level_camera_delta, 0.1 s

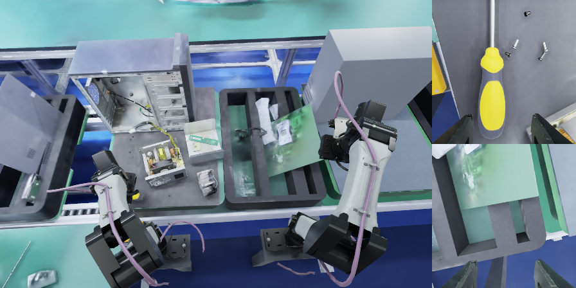R 349 658 350, 3 94 34, 98 3 -18, 38. L -323 818 282, -17 96 20, 11 -19 98, 39. Camera 1001, 0 86 50, 100 0 0

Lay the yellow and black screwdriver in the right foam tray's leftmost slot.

R507484502508502495501 L499500499499500501501
